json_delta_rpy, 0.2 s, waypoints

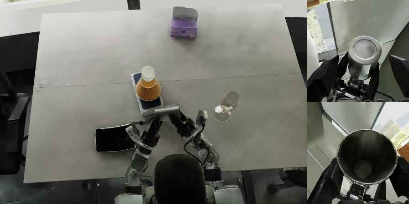R 296 -11 190, 61 61 50, 70 -12 -70, 57. L 284 33 180, 77 -46 45, -43 16 89, 74. Camera -3 59 1077, 36 -1 -93, -6 -100 -1

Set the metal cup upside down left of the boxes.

{"right": {"position": {"x": -3.6, "y": 6.2, "z": 6.0}, "rotation": {"roll": 0.6, "pitch": -0.9, "yaw": 1.1}, "grip": 0.20}, "left": {"position": {"x": 19.5, "y": -9.2, "z": 4.0}, "rotation": {"roll": -0.1, "pitch": 0.8, "yaw": 0.3}, "grip": 0.42}}
